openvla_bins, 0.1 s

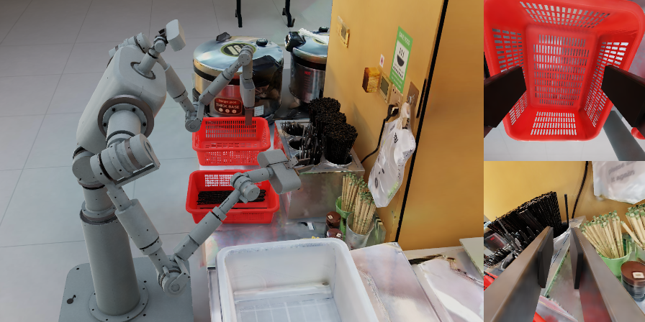R 229 12 1792, 79 -16 59, 45 80 -39, 18. L 22 -194 2272, 0 83 56, 14 55 -82, 88. Camera 1320, 0 -83 -56

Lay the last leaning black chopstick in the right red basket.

147 127 131 128 136 127 51 128 128 128 128 128 128 254
